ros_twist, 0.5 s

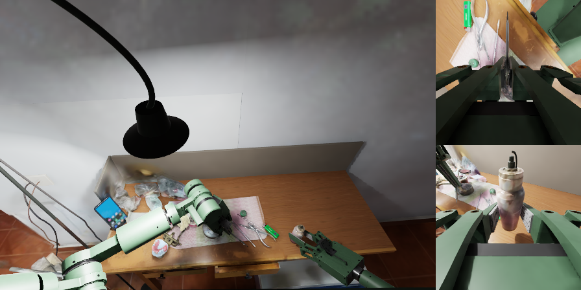R 436 -293 103, 73 48 -49, 55 -83 0, 36. L 461 -32 80, 6 -30 -95, -76 61 -24, 5. Base. Camera 111 -1 903, 71 0 -70, -1 -100 -1

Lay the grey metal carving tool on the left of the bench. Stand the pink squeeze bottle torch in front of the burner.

right_twist: {linear: {x: -0.001, y: -0.001, z: 0.033}, angular: {x: 0.00, y: 0.00, z: 0.00}}
right_gripper: {position: 0.029}
left_twist: {linear: {x: -0.010, y: 0.004, z: 0.044}, angular: {x: 0.00, y: 0.00, z: 0.00}}
left_gripper: {position: 0.000}
cmd_vel: {linear: {x: 0.000, y: 0.000}, angular: {z: 0.000}}
